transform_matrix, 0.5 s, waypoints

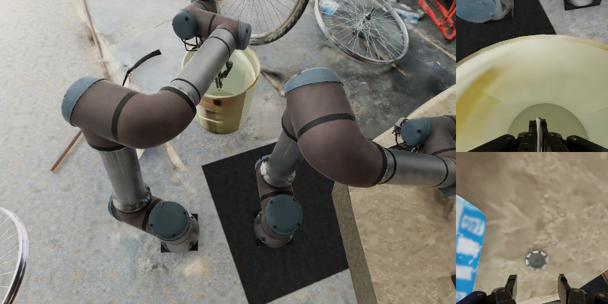R 225 -638 185, 24 5 -97, -22 98 0, 51. L 509 7 264, -33 -13 -94, 5 99 -16, 6. Camera -186 14 1043, 45 -3 -89, -5 -100 1
right matrix: -0.946 -0.219 0.239 0.225 -0.212 0.976 0.054 -0.638 -0.245 0.000 -0.969 0.185; gripper: 0.051
left matrix: -0.944 0.050 -0.326 0.509 0.099 0.986 -0.135 0.007 0.315 -0.160 -0.936 0.264; gripper: 0.006

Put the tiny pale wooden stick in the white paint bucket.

left matrix: -0.811 0.381 -0.444 0.504 0.433 0.901 -0.016 0.031 0.394 -0.205 -0.896 0.099; gripper: 0.000
